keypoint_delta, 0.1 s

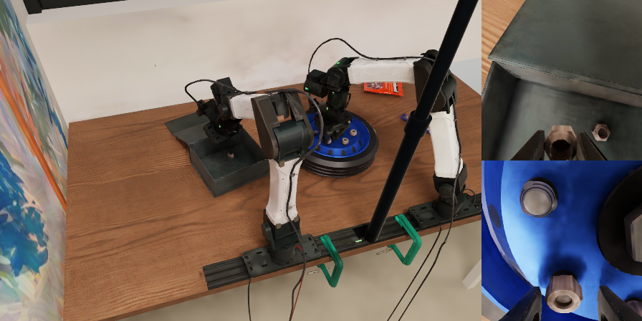R 285 816 925, 2 100 -2, 90 -1 43, 37. L -79 793 907, -34 83 44, 74 -5 67, 20. Camera 912, 0 70 71, 100 0 0

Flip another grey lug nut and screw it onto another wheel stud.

R496499497520500478482500533 L505483493492493503501493512
